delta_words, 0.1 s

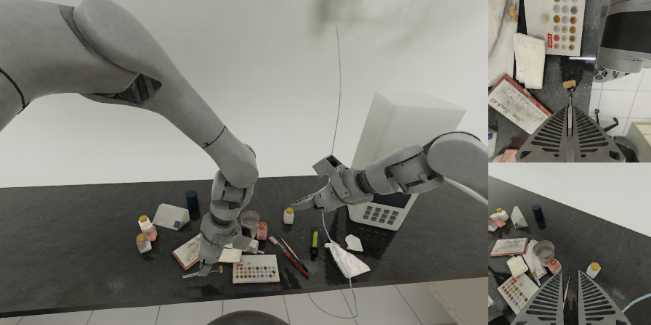R 183 450 497, -43 75 50, 77 1 64, 25. L -123 593 356, -30 95 0, 9 3 -100, 7. Base. Camera 650, 0 50 86, 100 -1 0

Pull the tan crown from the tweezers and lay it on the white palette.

R left 11 up 4 away 3 tipaway 1 open 1 L right 3 up 11 away 14 tipaway 2 ccw 2 tipright 6 close 6 B500500500
